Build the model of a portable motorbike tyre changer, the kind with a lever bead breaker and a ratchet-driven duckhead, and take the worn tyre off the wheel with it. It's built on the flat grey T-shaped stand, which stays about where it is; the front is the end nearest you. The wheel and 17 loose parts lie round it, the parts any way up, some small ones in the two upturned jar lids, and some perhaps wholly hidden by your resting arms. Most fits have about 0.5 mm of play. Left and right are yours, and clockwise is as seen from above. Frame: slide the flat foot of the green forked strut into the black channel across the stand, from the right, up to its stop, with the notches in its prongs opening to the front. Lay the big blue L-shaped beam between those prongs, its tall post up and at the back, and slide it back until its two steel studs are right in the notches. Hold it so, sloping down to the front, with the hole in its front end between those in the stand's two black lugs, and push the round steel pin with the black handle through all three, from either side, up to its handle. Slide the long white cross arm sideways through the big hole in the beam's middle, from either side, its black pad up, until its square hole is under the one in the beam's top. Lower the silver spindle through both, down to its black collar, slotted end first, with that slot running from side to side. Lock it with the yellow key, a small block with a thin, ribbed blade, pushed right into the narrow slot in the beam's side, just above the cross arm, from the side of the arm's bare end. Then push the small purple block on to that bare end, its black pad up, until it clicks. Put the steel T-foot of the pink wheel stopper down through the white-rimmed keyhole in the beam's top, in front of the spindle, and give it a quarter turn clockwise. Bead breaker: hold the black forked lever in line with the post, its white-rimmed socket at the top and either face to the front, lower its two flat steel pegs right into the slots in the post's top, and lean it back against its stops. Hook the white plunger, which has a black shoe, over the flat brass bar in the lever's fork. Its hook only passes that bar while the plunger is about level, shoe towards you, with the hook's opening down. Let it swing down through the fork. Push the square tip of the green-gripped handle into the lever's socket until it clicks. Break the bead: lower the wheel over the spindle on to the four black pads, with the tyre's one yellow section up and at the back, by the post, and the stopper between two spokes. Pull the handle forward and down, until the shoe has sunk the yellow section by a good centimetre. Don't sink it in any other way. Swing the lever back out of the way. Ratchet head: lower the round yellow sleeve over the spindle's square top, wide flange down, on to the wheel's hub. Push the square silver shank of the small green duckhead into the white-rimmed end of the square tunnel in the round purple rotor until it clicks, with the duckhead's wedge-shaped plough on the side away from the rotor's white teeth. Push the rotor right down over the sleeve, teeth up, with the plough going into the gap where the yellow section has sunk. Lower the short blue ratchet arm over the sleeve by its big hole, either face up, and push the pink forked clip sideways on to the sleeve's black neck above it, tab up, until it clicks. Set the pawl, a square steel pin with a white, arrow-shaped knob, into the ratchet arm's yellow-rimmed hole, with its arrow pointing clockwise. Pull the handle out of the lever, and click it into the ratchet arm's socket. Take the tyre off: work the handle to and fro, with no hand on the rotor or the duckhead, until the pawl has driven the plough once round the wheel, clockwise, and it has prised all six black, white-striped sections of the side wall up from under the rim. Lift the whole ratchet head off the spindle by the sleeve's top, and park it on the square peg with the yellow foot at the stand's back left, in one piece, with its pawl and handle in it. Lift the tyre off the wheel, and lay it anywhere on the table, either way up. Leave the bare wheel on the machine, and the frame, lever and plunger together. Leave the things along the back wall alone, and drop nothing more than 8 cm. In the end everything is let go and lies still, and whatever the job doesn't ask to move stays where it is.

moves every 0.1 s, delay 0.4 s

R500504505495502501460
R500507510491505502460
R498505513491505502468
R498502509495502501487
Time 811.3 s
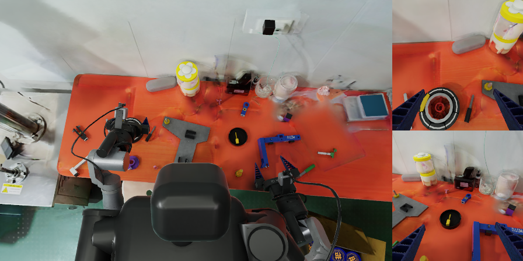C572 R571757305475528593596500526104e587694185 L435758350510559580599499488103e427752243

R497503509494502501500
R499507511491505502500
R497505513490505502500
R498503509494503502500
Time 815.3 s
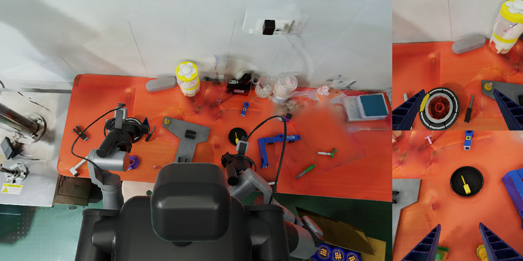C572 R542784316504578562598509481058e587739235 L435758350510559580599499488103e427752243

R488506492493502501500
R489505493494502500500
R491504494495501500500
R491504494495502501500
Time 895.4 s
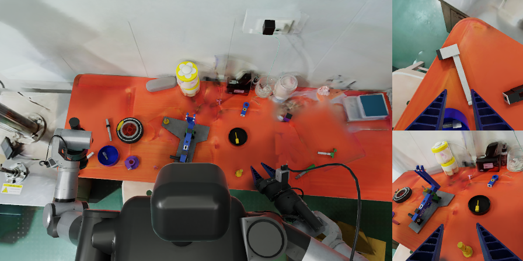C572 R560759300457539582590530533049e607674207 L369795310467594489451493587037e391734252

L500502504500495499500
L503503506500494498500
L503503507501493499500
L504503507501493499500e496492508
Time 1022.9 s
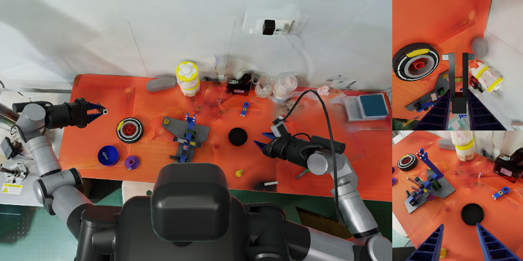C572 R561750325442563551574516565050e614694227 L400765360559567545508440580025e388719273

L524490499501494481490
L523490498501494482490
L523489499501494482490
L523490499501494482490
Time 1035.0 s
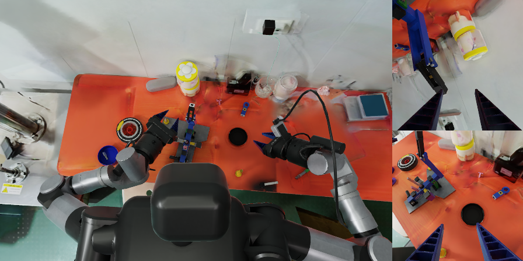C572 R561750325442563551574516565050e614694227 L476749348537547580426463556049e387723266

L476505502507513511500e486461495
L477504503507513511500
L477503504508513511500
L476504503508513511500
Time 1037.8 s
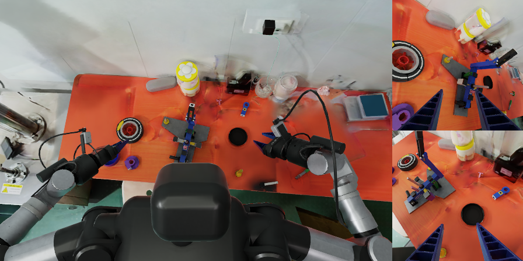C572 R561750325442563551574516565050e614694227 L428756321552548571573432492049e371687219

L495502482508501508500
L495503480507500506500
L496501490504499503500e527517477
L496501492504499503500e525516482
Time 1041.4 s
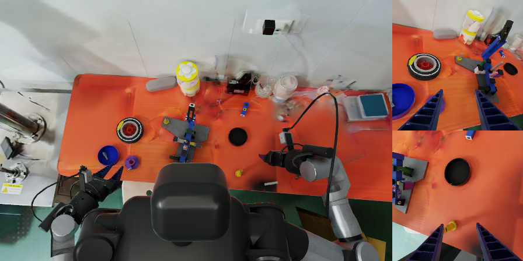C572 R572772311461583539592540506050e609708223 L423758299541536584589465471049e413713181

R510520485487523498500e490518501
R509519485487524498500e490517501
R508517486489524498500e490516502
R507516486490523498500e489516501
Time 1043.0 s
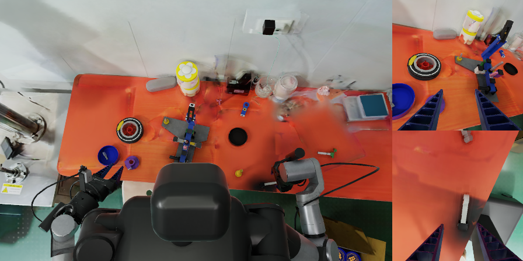C572 R588797289505600504523503403050e594731224 L423758299541536584589465471049e413713181

hold
hold
hold
hold
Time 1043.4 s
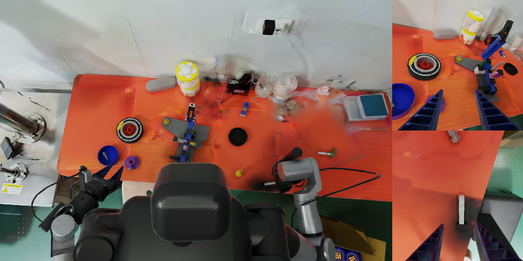C572 R588798288506600501515500401050e593732225 L423758299541536584589465471049e413713181

R496505499499500505482
R493509498499500510482
R496508499499501509490e511489499
R498508498499501508500e515485500
R499509495498500507500
R497509495497500507500
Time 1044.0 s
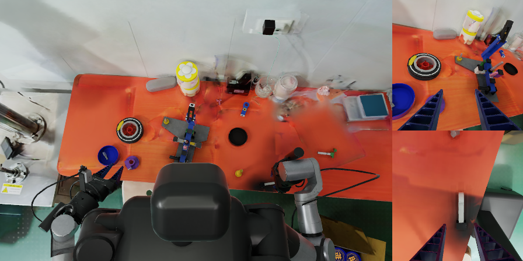C572 R586799288501600500516500401038e593732225 L423758299541536584589465471049e413713181

R497506498498500506500
R498506500500501503500e507492501
R499506500500501502500e508491500
R499507496
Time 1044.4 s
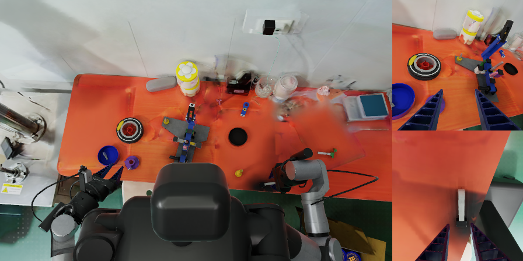C572 R585803287489599499515500401032e597729225 L423758299541536584589465471049e413713181

R499507497
R499505499
R498505499500499501500
R498505500
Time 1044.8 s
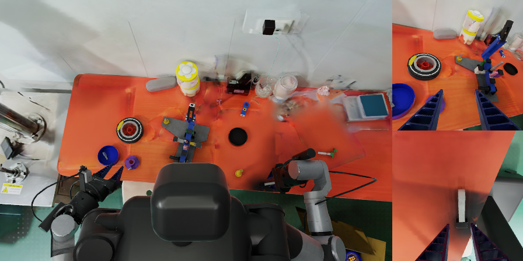C572 R584805287484599498514500401032e598727226 L423758299541536584589465471049e413713181

R498505500
R498505500e503497501
R498505500e503497501
R500505498
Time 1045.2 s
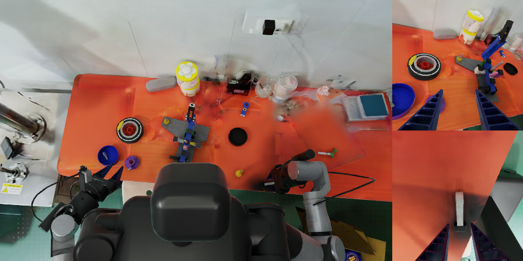C572 R583807286483599498514500401032e598727226 L423758299541536584589465471049e413713181

R499505499
R499505499
R498505500
R499503500
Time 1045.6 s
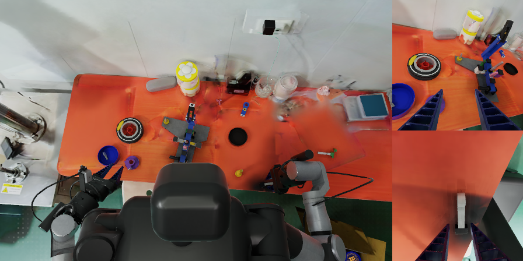C572 R583809287483598498514500401032e598727226 L423758299541536584589465471049e413713181

hold
hold
hold
R500501500500500501468
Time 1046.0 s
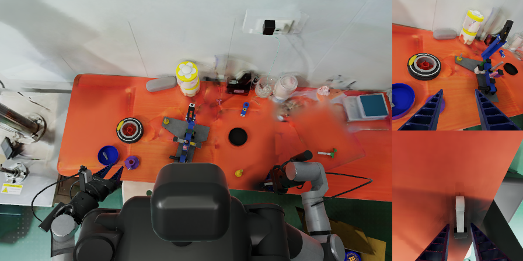C572 R583811286483598498514500401032e598728226 L423758299541536584589465471049e413713181

R500500500500500501468
R500500500500500500482
R500500500500500500492
R500500500500500500492
R500500500500500500492
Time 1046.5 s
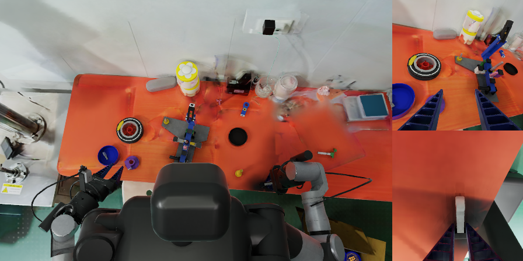C572 R582811286482598497515500401014e598728226 L423758299541536584589465471049e413713181

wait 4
R499485501
R497471501
R486465510502492498492
R471467516502485498492
R462467522503481498492
R462468521503481498492e515486540
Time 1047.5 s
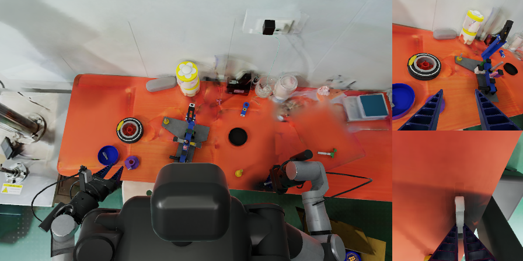C572 R582809286482598497514500401009e598727226 L423758299541536584589465471049e413713181

R462469521503482498492e515482546
R463469520502481497492
R462469520502481497492
R462468522503481497492e495488557
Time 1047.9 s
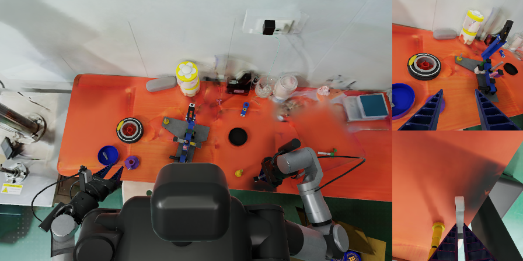C572 R570793293485599497533502406010e601725236 L423758299541536584589465471049e413713181

R461469521503482498492e491483558
R464469522503482497492
R462469522503482497492
R461469522503482498492e474479554
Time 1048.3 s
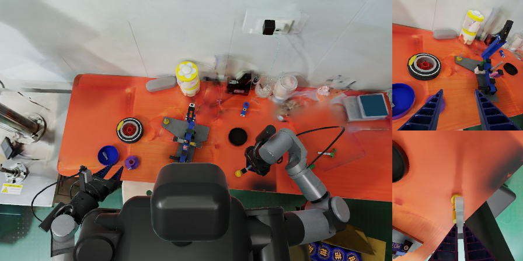C572 R554781301489599496557503418010e602721256 L423758299541536584589465471049e413713181

R462469521502482498492e475468551
R465469523503483497492
R479482514502490498492
R494495504500497499492e495490508
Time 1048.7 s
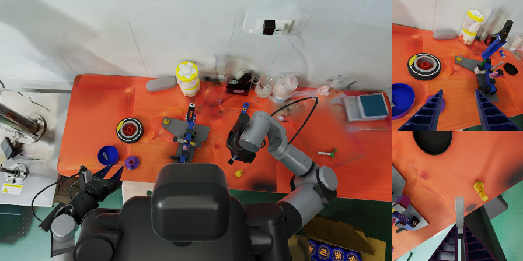C572 R538768309493600497576503435010e594716279 L423758299541536584589465471049e413713181

R502501499e502494501
R502500501
hold
hold
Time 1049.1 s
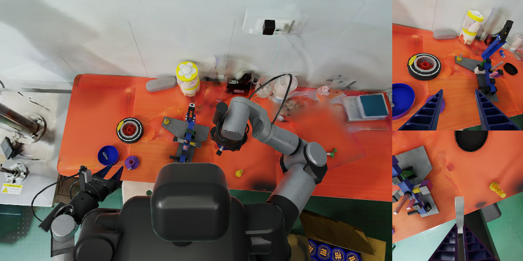C572 R526758315496600499587503451010e585707293 L423758299541536584589465471049e413713181

hold
R495500502e497499503
R482500508499496501492e486495511
R464498515498492503492e472490521
R452496521498490502492e460483528
R447495524499490500492e451476529
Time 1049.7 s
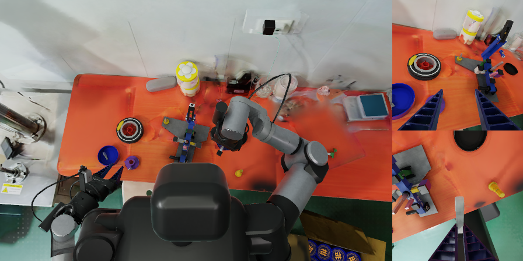C572 R527758315496600498587502451010e584705295 L423758299541536584589465471049e413713181

R447494526501490499492e446470526
R453493528503491497491e447468520
R462492527505492495492e450468513
R472492523505494495491e460474507
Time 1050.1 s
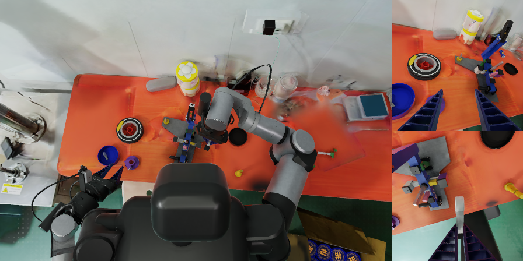C572 R511757322494600495592504461010e573700302 L423758299541536584589465471049e413713181

R484494516504497497491e476483503
R494498507e491493501
hold
hold
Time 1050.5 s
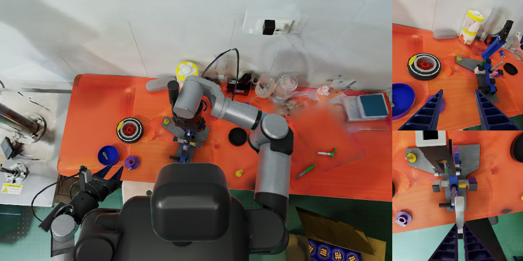C572 R493755332498600499597501474010e553689310 L423758299541536584589465471049e413713181

hold
hold
hold
R501501501
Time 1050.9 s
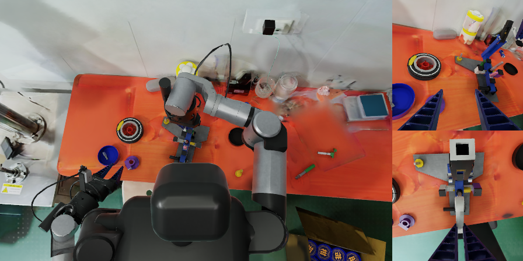C572 R490754335500600502597500476010e548685310 L423758299541536584589465471049e413713181

R501502503
R502503504
R502503504501501500491e502492500
R502503504e502491500
R505502505
R503503504501500499492
R503503505
R502503504
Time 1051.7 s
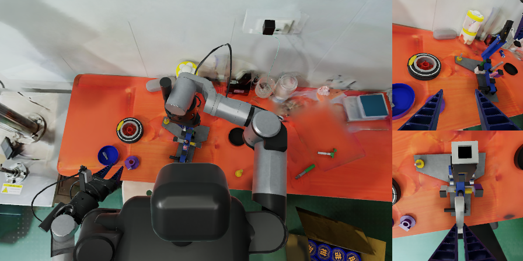C572 R490755336500600502597501475010e548684310 L423758299541536584589465471049e413713181

R502503504
R502503504501500500492e501494500
R503503504e502494500
R504501503
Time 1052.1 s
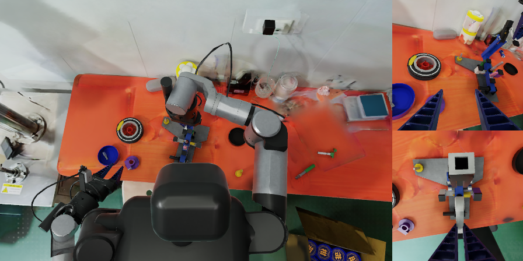C572 R491756338501600503597500475010e548683310 L423758299541536584589465471049e413713181

hold
hold
hold
R501501502
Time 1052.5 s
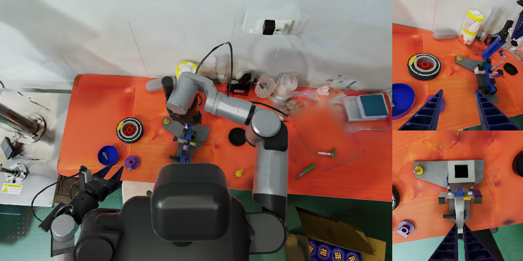C572 R492757339500600504597501476010e548682310 L423758299541536584589465471049e413713181

R501501504
R502502505
R501502503
hold
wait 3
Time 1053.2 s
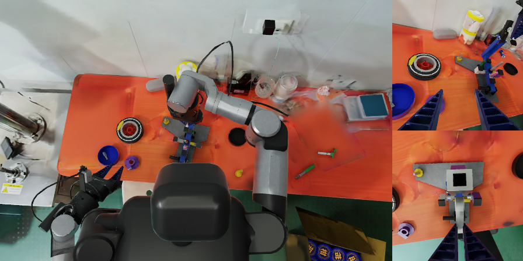C572 R492757341500600504597501475010e548682310 L423758299541536584589465471049e413713181

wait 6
R500501501500501500492
R500501502
R501501502
R501501502
R501501502
hold
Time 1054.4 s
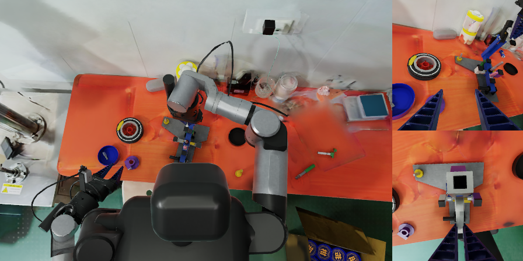C572 R492757341501600504597501475010e548683310 L423758299541536584589465471049e413713181

R500501503
R501502504
R501502503
R501501503
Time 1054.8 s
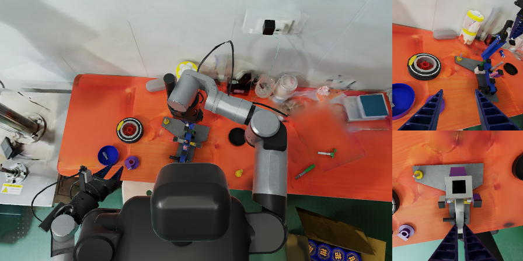C572 R493758342501600504597501475010e548683310 L423758299541536584589465471049e413713181

R501501504
R501502505
R501502503
R501501502
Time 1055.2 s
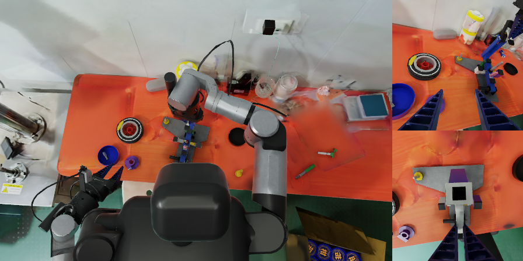C572 R493758343501600504597501475010e547683310 L423758299541536584589465471049e413713181

R501501502
R500500502
hold
hold
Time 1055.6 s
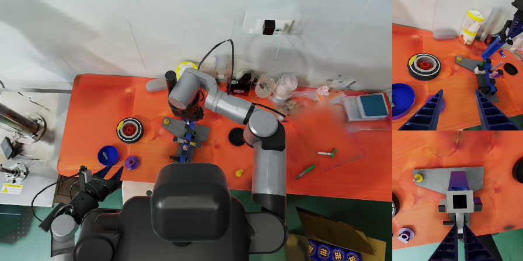C572 R493759344501600504597501475010e547683310 L423758299541536584589465471049e413713181

hold
hold
R500500500
hold
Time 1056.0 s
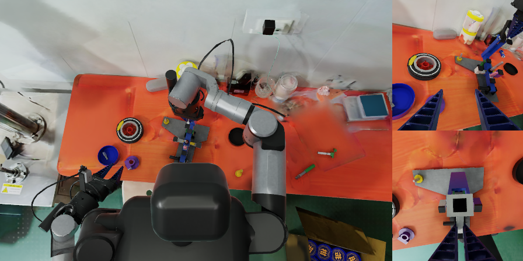C572 R493759345501600504597501474010e546684310 L423758299541536584589465471049e413713181

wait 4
R500501500
R500502499
R500502499
R500502499
R501502499
R501503499
R501503499
R500504499
R500505498
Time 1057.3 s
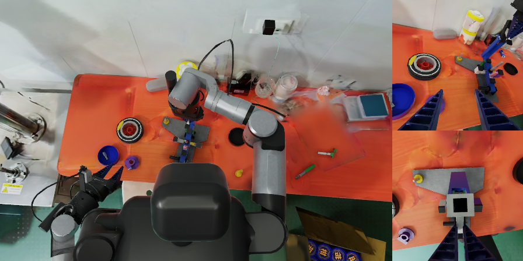C572 R493760344501600504597501475010e547684310 L423758299541536584589465471049e413713181

R500505498
R500503498
R500502499
R500503499
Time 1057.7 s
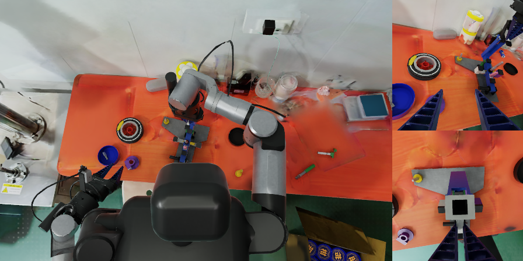C572 R493761344501600504597501475010e547684310 L423758299541536584589465471049e413713181

R500502499
hold
hold
hold
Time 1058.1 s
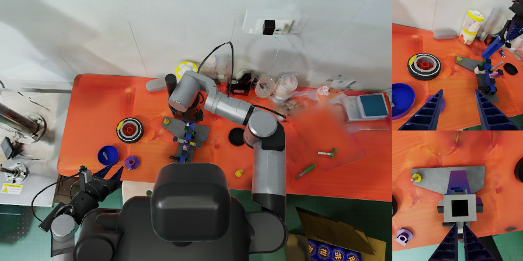C572 R493762343501600504597501475010e547685310 L423758299541536584589465471049e413713181

R500503500504500498491
R501505502510500497492
R501504500509499497492
R501504500509499497491
R501504502511500496491
